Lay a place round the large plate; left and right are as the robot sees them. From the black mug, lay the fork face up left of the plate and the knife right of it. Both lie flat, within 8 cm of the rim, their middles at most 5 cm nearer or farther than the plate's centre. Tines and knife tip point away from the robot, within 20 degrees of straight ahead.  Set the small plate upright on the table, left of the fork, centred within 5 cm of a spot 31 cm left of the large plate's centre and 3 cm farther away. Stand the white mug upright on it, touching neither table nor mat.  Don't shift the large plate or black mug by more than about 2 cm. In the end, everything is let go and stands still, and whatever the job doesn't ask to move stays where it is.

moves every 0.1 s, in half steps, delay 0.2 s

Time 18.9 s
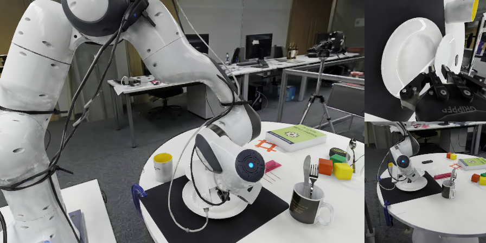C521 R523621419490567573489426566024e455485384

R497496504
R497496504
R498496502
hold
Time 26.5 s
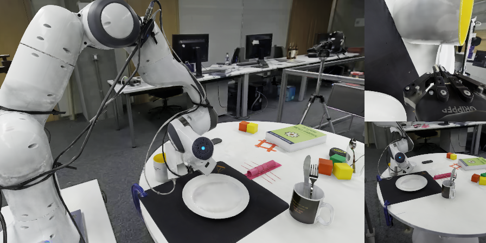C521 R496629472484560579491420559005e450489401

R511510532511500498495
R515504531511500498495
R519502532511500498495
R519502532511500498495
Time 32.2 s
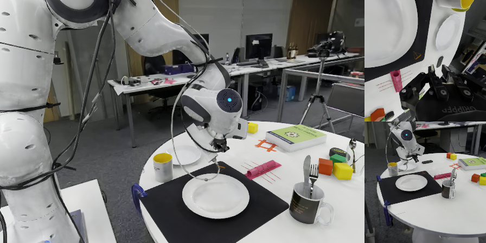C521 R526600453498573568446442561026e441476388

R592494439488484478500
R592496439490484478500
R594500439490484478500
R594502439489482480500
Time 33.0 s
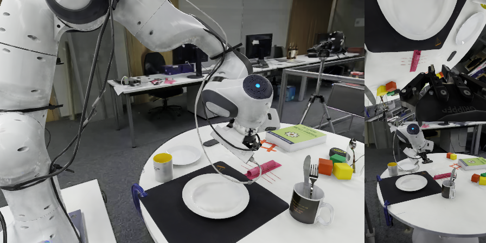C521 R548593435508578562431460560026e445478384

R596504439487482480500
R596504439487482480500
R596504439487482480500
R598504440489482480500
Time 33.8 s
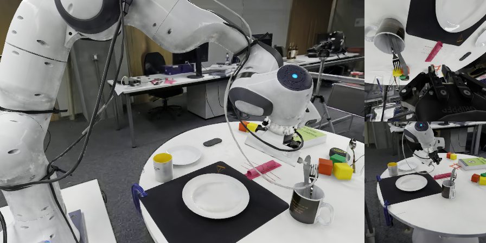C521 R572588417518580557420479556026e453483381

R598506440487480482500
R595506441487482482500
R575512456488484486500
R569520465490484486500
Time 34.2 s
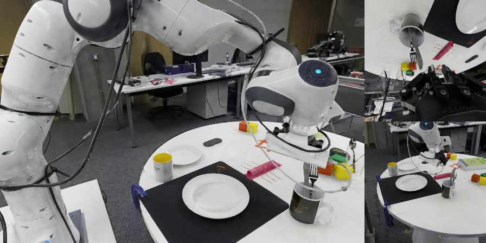C521 R583585408523580555416488552026e458487379

R565526475490486488500
R563528478492486488500
R555536487491488492500
R545540496493488495500
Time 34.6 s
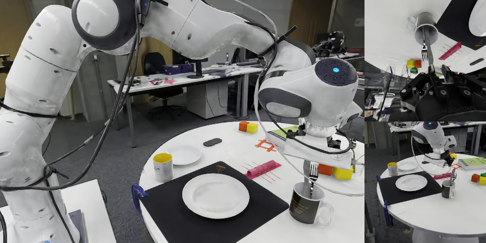C521 R591584403526580553413495550026e462491378

R538542501495490495500
R534538504495490495500
R530536505495490495500
R527534507497492495500
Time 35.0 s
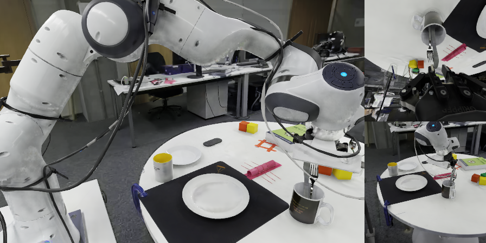C521 R595587402527581552413498549026e466495378

R525532506496492497500
R526530504496492497500
R524530504497494495500
R522526502496494497500
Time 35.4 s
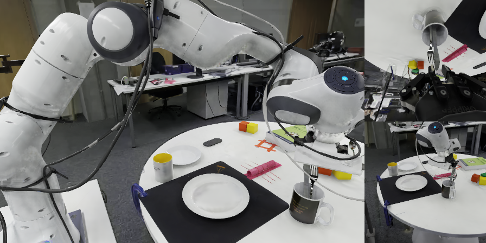C521 R596589403526581552412498548026e467497378

R520524499496494497500
R521520497497494495500
R519520497497494495500
R517520497496494497500
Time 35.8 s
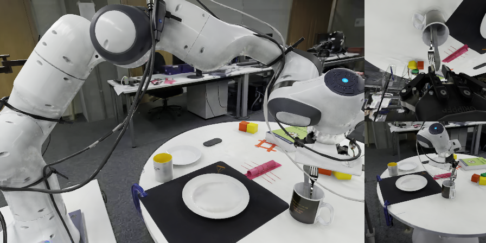C521 R597590404526581552412498547026e468498378

R516520499496494497500
R516520499496496497500
R513516498
R508508499
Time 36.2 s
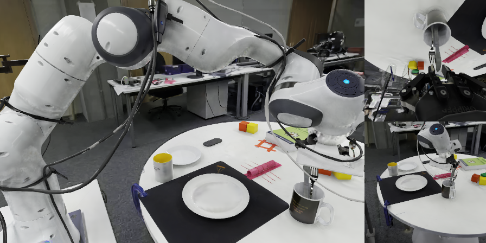C521 R598591404526581552411499546026e469499378

R504502499
R500496500
R498494500
R498496500
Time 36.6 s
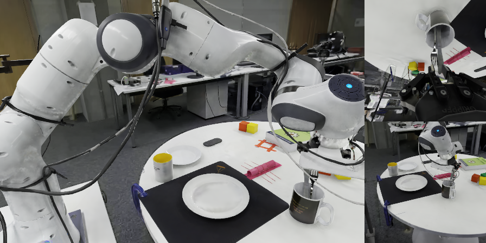C521 R599593404526582552411500545026e470501378

R496498499
R496498499
R496498501
R494498501
R494498501
R494498499
R494498499
R494498499
R494498499
R494498499
R496498499
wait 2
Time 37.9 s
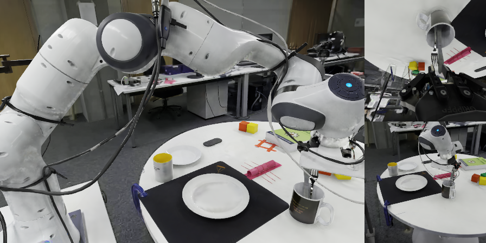C521 R599593403526581552411500545026e470501378

hold
hold
hold
R505514509500498500510
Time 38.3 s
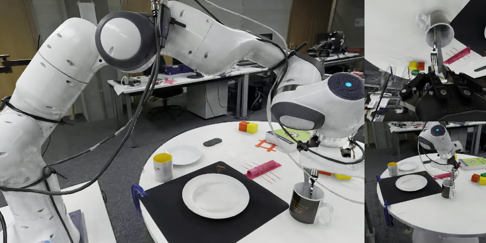C521 R599592403526581552411500545026e470501378

R509528518500496500510
R514538523500496500508
R518546523
R522542516
R526538515
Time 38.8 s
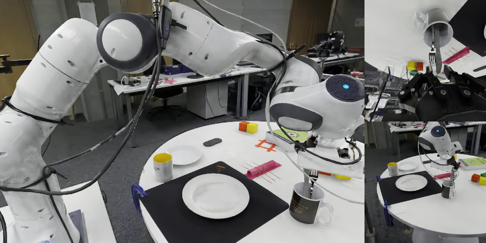C521 R598594406525581552410499544036e470501378

R530532513
R530528513
R531524511
R529524511
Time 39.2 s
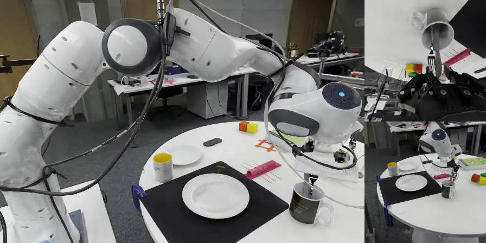C521 R598599408525582552410499544036e471503379

R529524511
R529524511
R527524511
R527522509
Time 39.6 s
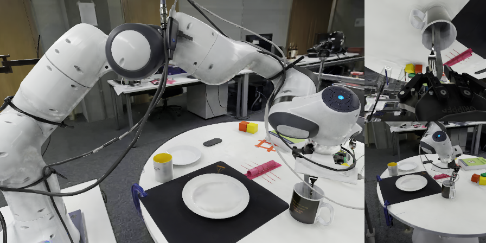C521 R599601409525582552410499544036e472505380

R525518508
R525514506
R524512504
R524510504
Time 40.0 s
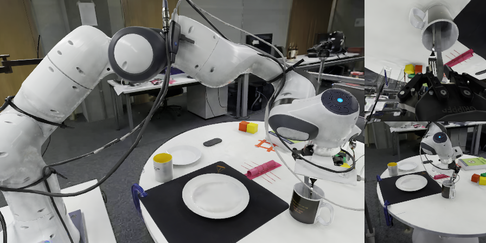C521 R600602410525582552410499544036e473507380

R522510504
R522510504
R520510503
R516506501
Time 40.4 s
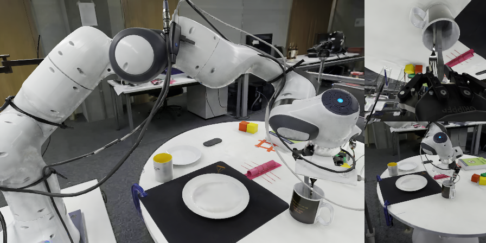C521 R600603410525582552410500543036e473507380

R512500500
R508496499
R502494500
R498494500
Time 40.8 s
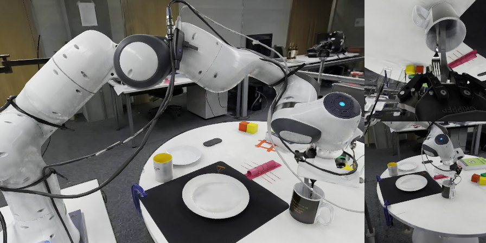C521 R603605411525582552410500544036e475510380

R496496501
R494498501
R494498501
R494498501
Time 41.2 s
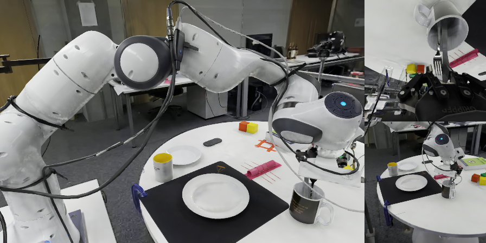C521 R603604411526581552410500544036e475511380

R494498499
R494498499
R494498501
R496498501
R496498501
R496498501
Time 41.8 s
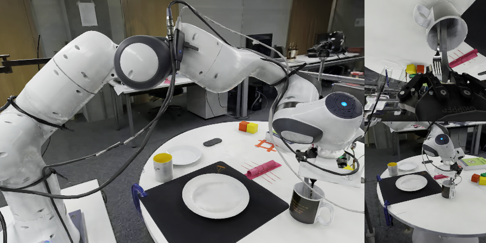C521 R603604411525581552410500544036e475511380

R496498501
R496498501
R496498501
R496498499500498500464
R496500499500498500464
R496500497500498500467
R496500497500500500477
R496500497500500500477
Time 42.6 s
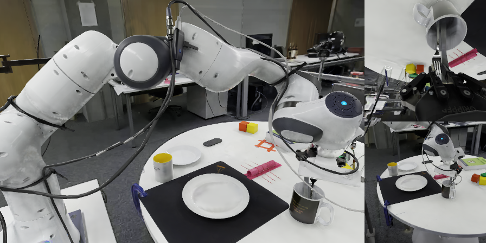C521 R603604411525581552410500544023e475510380

R498500498500500500477
hold
hold
R502476502
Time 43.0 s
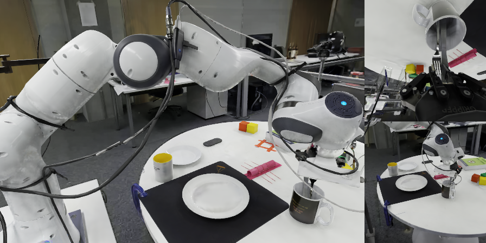C521 R603604411525581552410500544023e475510380

R503450505
R506404511
R507368515
R503352521
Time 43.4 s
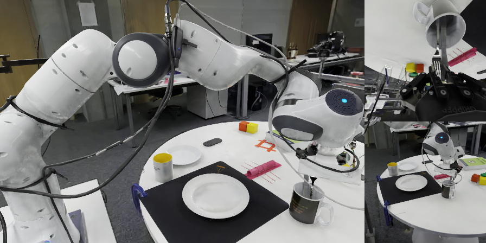C521 R603600411525581553410500543023e474508380

R500350524495504505490
R478400535488508510490
R456450541483512515490
R439502546479516519490
